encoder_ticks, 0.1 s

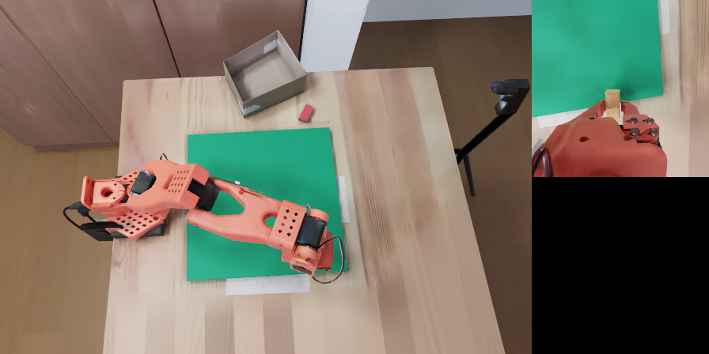R joints 23 45 -45 87 17, 257 -111 51, 3 -2 -100, 99 -16 4, 14. Camera 184 -202 664, 2 35 -94, 100 -5 0
2311,2564,1532,3034,2242,14

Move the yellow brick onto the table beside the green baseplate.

2381,2564,1538,3029,2204,0
